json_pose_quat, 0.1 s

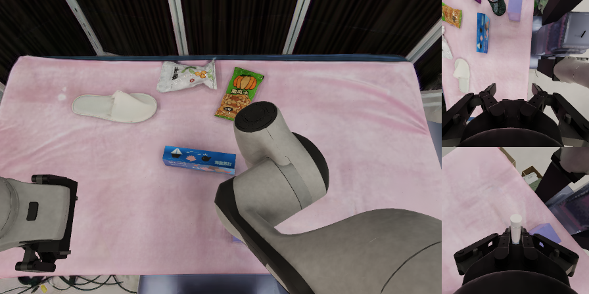R 414 -163 133, -21 -27 -94, -79 62 0, 19. L 335 251 323, 3 -2 -100, -100 -2 -3, 85. Camera 278 -24 849, 35 1 -93, -1 -100 -1
{"right": {"position": [0.414, -0.163, 0.133], "rotation": [0.157, 0.430, -0.886, 0.076], "gripper": 0.019}, "left": {"position": [0.335, 0.251, 0.323], "rotation": [0.005, -0.713, 0.701, -0.018], "gripper": 0.085}}

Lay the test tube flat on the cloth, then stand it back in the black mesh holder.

{"right": {"position": [0.412, -0.164, 0.140], "gripper": 0.000}}
